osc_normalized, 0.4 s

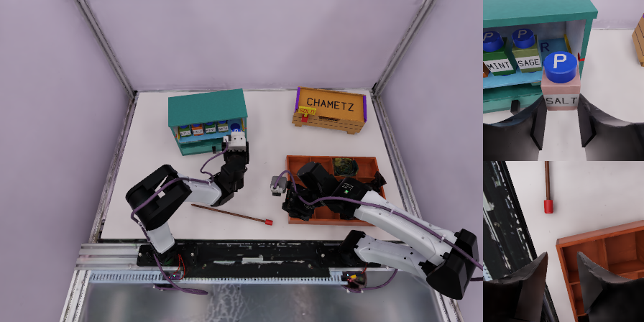R 128 -111 129, 14 56 -82, 97 -24 0, 40. L 370 70 143, 100 -1 -8, 0 -100 2, 38. Camera -159 29 954, 49 3 -87, 1 -100 -2

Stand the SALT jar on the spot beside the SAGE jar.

[-0.001, -0.003, -0.004, 0.000, 0.000, 0.000, 0.11, 0.063, 0.005, -0.057, 0.012, -0.010, 0.010, 1.00]
